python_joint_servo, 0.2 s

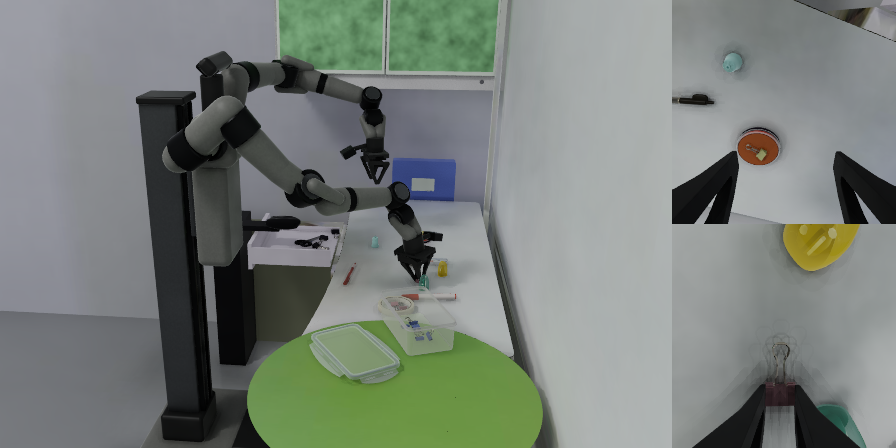R joints -37 -12 -40 -54 -13 69 -33, 538 30 7, 18 8 -98, 78 -62 9, 18. L joints -74 67 -72 -77 -38 -65 -46, 395 370 196, 1 0 -100, -33 94 0, 60. Camera 472 -1758 815, -9 94 -34, 100 9 0
right.servo_j([-0.637, -0.208, -0.703, -0.948, -0.224, 1.211, -0.575])
right.gripper.move(0.018)
left.servo_j([-1.292, 1.170, -1.263, -1.336, -0.669, -1.128, -0.806])
left.gripper.move(0.060)

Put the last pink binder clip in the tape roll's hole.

right.servo_j([-0.649, -0.189, -0.720, -0.982, -0.200, 1.235, -0.580])
right.gripper.move(0.000)
